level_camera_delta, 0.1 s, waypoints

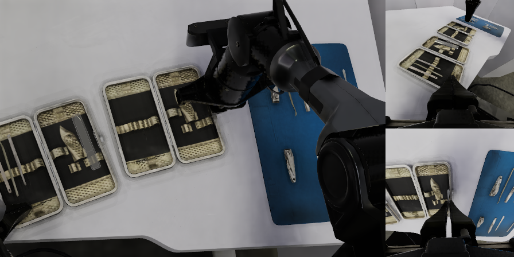R 217 805 337, 1 100 -1, 97 0 26, 4. L -52 834 167, 60 60 53, 72 -11 -68, 0. Camera 851, 21 92 34, 97 -22 0

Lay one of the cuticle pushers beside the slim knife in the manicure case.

R440490480501506501496 L495508498497499504500
